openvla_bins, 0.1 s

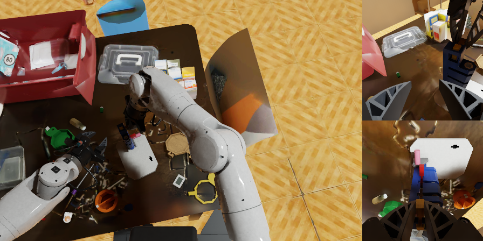R -197 21 1068, -37 52 77, 43 83 -35, 10. L -298 61 1054, 28 -46 84, 88 47 -4, 51. Camera 1194, -1 -38 -92

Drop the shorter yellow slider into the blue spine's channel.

128 128 128 128 128 128 17 128 128 128 128 128 128 144
